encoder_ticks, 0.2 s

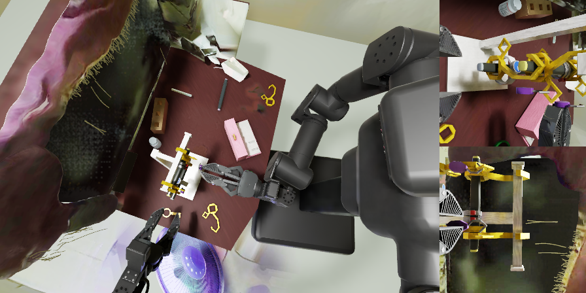R joints -10 -12 69 -105 -4 4 -78, 409 27 194, 98 -14 10, -14 -99 0, 13. L joints -62 48 -69 -65 33 -7 -78, 497 177 142, -13 -78 -61, -99 17 -1, 43. Camera 348 126 859, 4 -25 -97, -99 -17 0
1930,1907,2827,854,1998,2096,1159,13,1340,2591,1265,1305,2426,1969,1158,43

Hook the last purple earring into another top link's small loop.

1919,1941,2798,910,2011,2071,1175,0,1340,2591,1265,1305,2426,1969,1158,44
